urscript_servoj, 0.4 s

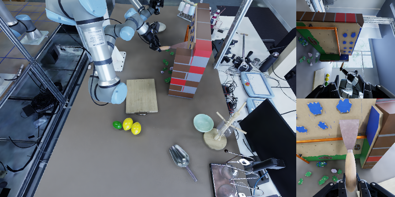R joints 24 -65 132 -105 67 82, 450 -195 308, 65 -3 -76, -15 -99 -8, 29. L joints -43 -95 -89 -221 -100 -120, 428 302 351, 34 -94 3, 0 4 100, 54. Camera 420 -1129 1000, -3 58 -82, 100 6 1
servoj([0.4164, -1.1374, 2.3082, -1.8349, 1.1686, 1.4244]) # right
rq_move(170) # right
servoj([-0.7564, -1.6588, -1.5573, -3.8596, -1.7432, -2.0905]) # left
rq_move(97) # left

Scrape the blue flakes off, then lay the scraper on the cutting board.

servoj([0.4250, -1.0809, 2.2847, -1.9440, 1.1509, 1.4055]) # right
rq_move(254) # right
servoj([-0.7608, -1.6581, -1.5562, -3.8624, -1.7447, -2.0930]) # left
rq_move(95) # left
